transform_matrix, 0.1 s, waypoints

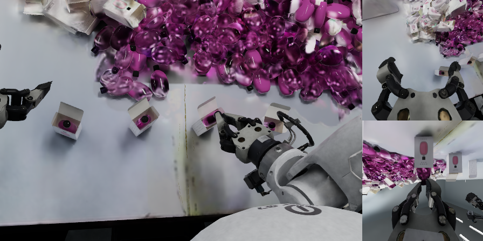R 296 -47 123, 62 36 -70, -50 87 0, 11. L 358 338 209, 78 -25 -58, -29 -96 2, 120. Camera 151 204 854, 19 -22 -96, -4 -98 21
right matrix: -0.609 -0.499 0.617 0.296 -0.348 0.866 0.358 -0.047 -0.713 0.004 -0.701 0.123; gripper: 0.011
left matrix: 0.558 -0.289 0.777 0.358 -0.154 -0.957 -0.246 0.338 0.815 0.018 -0.579 0.209; gripper: 0.120

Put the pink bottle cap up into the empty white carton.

right matrix: -0.608 -0.499 0.618 0.296 -0.346 0.867 0.359 -0.048 -0.715 0.004 -0.699 0.112; gripper: 0.000
